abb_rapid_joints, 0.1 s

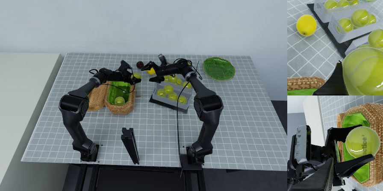R joints 13 110 -90 63 61 0, 402 -18 238, 15 84 -52, -12 -50 -85, 91. L joints -13 104 -73 -69 44 75, 416 51 183, 36 -75 -55, -76 -58 29, 62. Camera -166 -21 934, 52 2 -86, 3 -100 -1
T_ROB_R: MoveAbsJ [13.5,110.2,-90.3,63.0,61.2,-0.4], vmax, fine, tool0;
T_ROB_R: g_MoveTo 91.3;
T_ROB_L: MoveAbsJ [-13.1,103.7,-73.1,-68.8,43.9,74.6], vmax, fine, tool0;
T_ROB_L: g_MoveTo 62.0;

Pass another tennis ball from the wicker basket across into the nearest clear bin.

T_ROB_R: MoveAbsJ [13.6,110.3,-90.6,63.3,61.4,-0.7], vmax, fine, tool0;
T_ROB_R: g_MoveTo 92.3;
T_ROB_L: MoveAbsJ [-13.4,102.7,-73.6,-71.0,43.4,76.3], vmax, fine, tool0;
T_ROB_L: g_MoveTo 29.9;
